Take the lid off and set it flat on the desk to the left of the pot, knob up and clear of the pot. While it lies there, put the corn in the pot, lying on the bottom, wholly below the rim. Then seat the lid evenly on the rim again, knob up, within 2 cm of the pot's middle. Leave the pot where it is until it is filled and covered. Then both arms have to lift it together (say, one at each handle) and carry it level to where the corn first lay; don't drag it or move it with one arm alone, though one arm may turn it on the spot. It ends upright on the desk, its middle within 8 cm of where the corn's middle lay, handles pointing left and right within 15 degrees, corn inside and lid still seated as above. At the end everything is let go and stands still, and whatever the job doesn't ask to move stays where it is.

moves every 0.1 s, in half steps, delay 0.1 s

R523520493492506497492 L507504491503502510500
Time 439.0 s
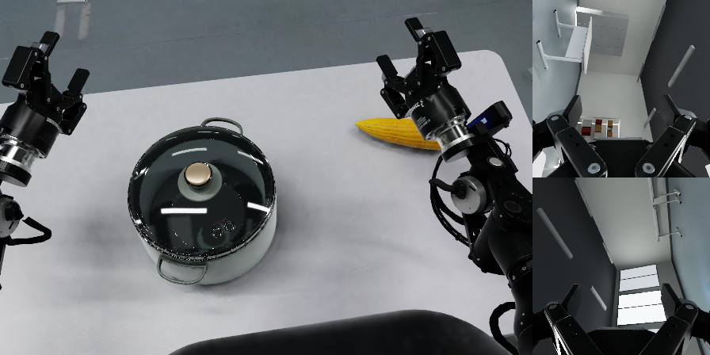C563 R550660393459485590529404498088e584648276 L430658383531490595484401494088e411643264

R544540486485512494492 L517506480505506519500
R551542485485512492495 L515510480503506519500
R553544485485512492490 L513510480503504519500
R555546483483512492491 L517508478507506521500
R559550482481514491494 L519510476507506523500
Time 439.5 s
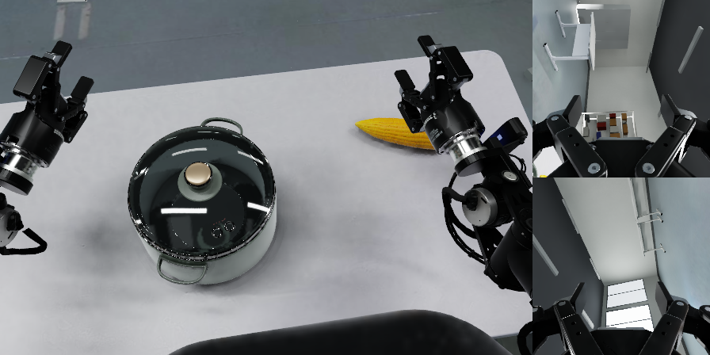C563 R560670390467499594524403507075e592650271 L434659379536491593499400490088e408642262

R542532488489510494500 L510508483502504514500
R538532487489508494490 L512508484502504514500e492508485
R546542486483512492490 L515510480505506521500e490510483
R559550484481514491494 L517510476507506521500
R538532487489508494500 L508506483504504513500
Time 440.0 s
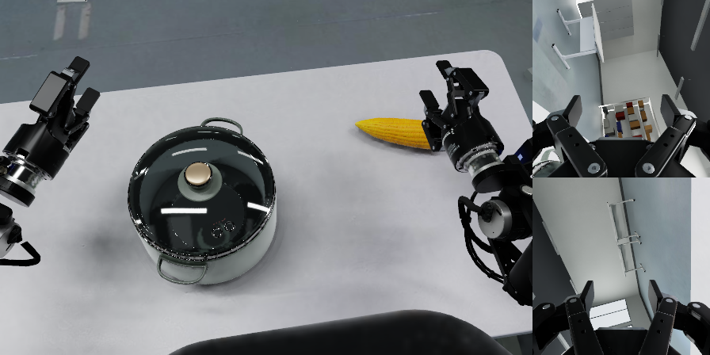C563 R572680387477514596519404519063e597649266 L439662374542494590516402485088e405643258

R538534489489510494491 L512508484502504514500
R544544488483512492491 L517510478505506521500
R553554483481514491494 L520510474507506523500
R534534489489510494500 L510506483504504515500
R532538488487510494490 L510508483502504514500
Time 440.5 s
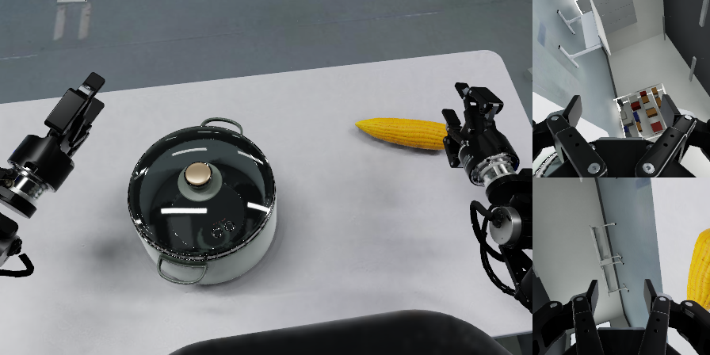C563 R583691384489527595516406529054e600649264 L443663369547496588531407480088e403641256

R540548487483512492490 L515510480505506521500e492506483
R548556487481514491494 L520512474505506523500e490506483
R529536492489508494500 L510506485502502512500
R523536495489508494490 L512506484504504515500
R531552494483512492490 L515510478505506521500
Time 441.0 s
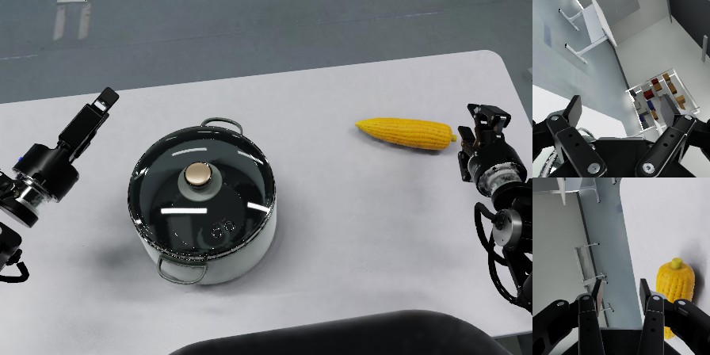C563 R592701381500540592513409540043e599650265 L447665365551501586544414475088e400641253

R537560493479514491494 L520512474505508523500
R524562499481514491490 L520510474507506523500
R515566506481514491491 L520510474507506525500
R503570508481512493494 L520510474505508525500
R493536509490506497500 L522510471506508529500
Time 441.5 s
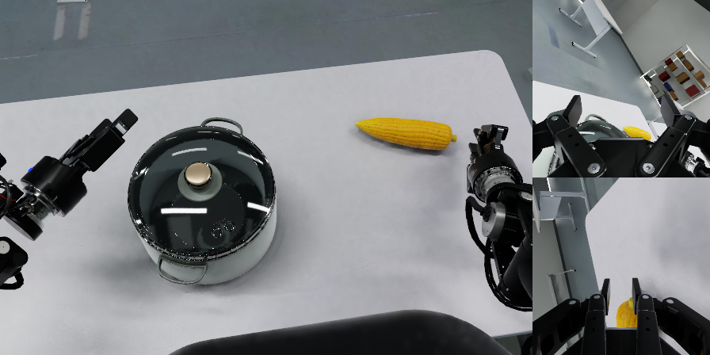C563 R601718380515555582512416553027e590651271 L452668359555508583560427468088e397638251

R487508506 L529510468509510534500
R494498503 L531512464511512534500
L529510464511510536500
L529510464509510536500
L531508464509510534500
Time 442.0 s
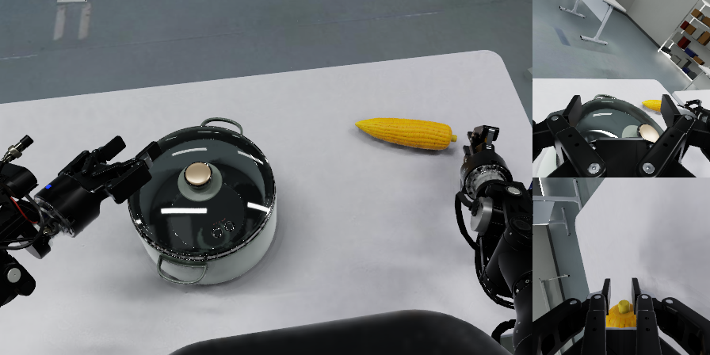C563 R600721381517557581513418555026e583651275 L459672350558519579576452456088e394633250

L531510464509510536500
L534510462509510536500
L529508466510510532500
L524508471507510525500
L519508478505508521500
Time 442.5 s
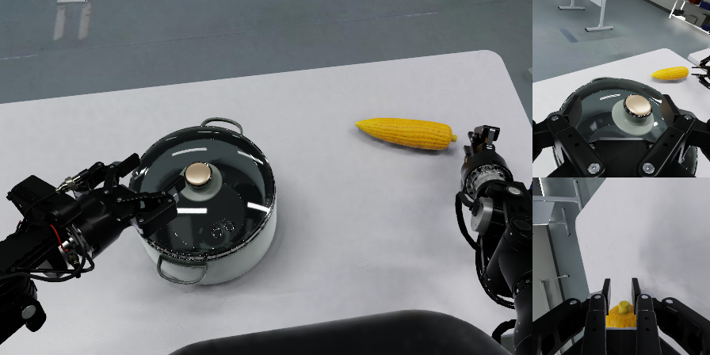C563 R600721381517557581513418555026e583651275 L467675341557530577582480447088e393629249

L512502488504504513500
L510502489503502510500
L510504489502502512500
L512502488503504510500
L510502487503504510500
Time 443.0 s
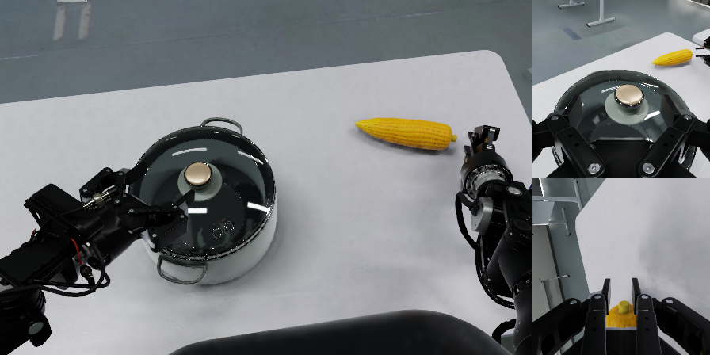C563 R600721381517557581513418555026e583651275 L470676337555535576582492444088e393627250

L510504489503504510500
L510502489505504511500
L507502491503502508500
L507500495
L504498499
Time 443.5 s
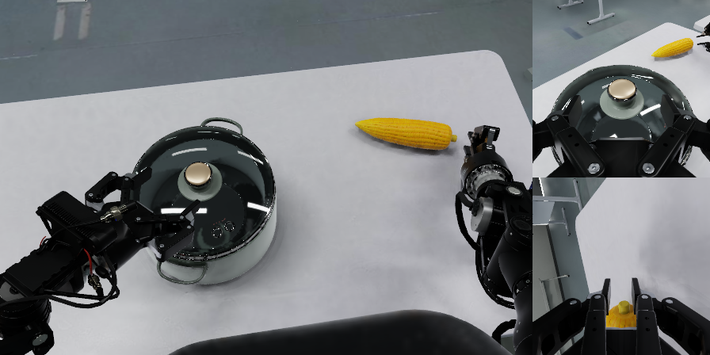C563 R600721381517557581513418555026e583651275 L471677335554538575581501442088e393627251

hold
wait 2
R494504503 L514512516500502500492
R487508508 L526524534500502500492
R474506511 L534530543500500500486
R468502510 L535530541500500500490
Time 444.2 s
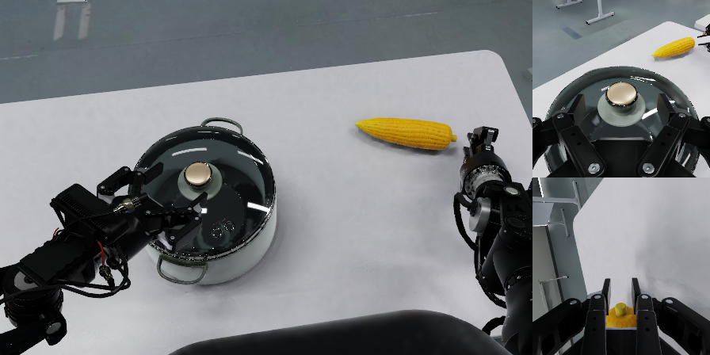C563 R599722381518557580513418556026e580651276 L475680340554538575581501441080e396629254

R479500507 L525520526500500500494
R483498506 L514512514
R479496507 L508508513
R481498505500500500474 L505506509500500500460
R492500503500500500474 L504502503500502500460
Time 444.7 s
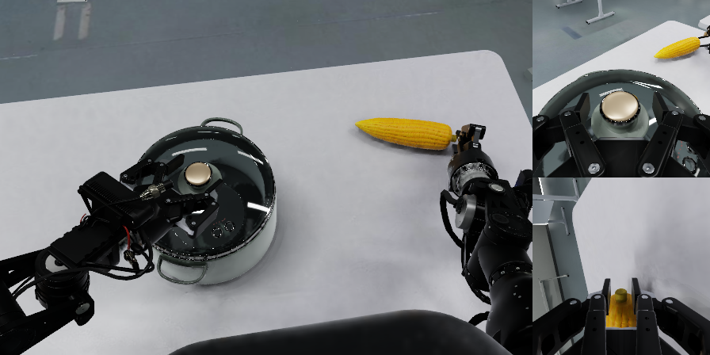C563 R595722382517557580513418556020e576651278 L479684345554538575581501442066e401634259

R496500501500500500486 L500500500500502500460
R498500502500500500486 L500500500500500500460
R498500502500500500486 L500500500500500500460
Re505502497 L500500500500500500460
R497500492502504500490e535510483 L500486500
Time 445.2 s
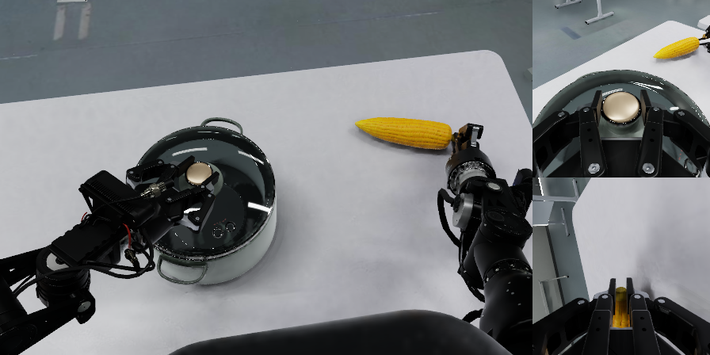C563 R594722382518557580512418556014e575651278 L479684345554538575581501441045e401634260

R498500486502508502490e546514474 L500474500
R504500484 L500468502
R510498487500508500490 L501464504
R506498487500508500490 L501468506
R502498488500506500490 L501470506
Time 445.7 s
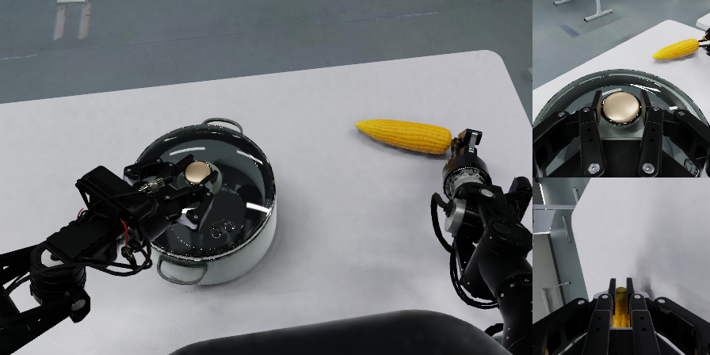C563 R594723379522557579516418555014e582653274 L479681344554540574581500441045e400631259

R505498491500508500490 L501472506
R505498491500508500490 L499472506
R503498490502506500490 L499470506
R503498492 L501474506
R504498499 L501480506
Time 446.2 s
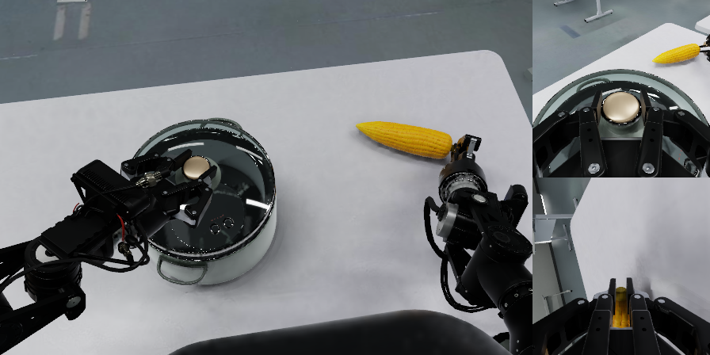C563 R593722376526557578518418554014e584655272 L479677344554539574581500441045e399630259

R506498501 L501486506
R504498503 L501486506
R506498503 L501486506
R504498503 L501486506
L499492504
